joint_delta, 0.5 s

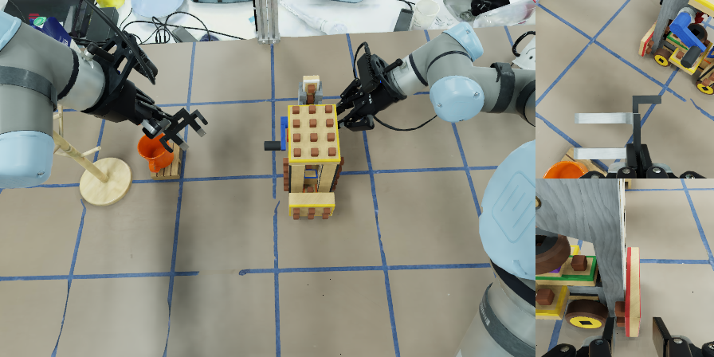R joints 81 -56 92 -114 -46 -106, 655 -156 91, -4 71 -70, 100 4 -3, 36. L joints -84 -90 -107 -60 66 58, 547 186 269, 23 -38 -90, -82 -57 3, 6. Camera 177 -20 802, 42 4 -91, -2 -100 -5

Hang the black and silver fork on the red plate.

R500500500500500500499 L525554457485467576494
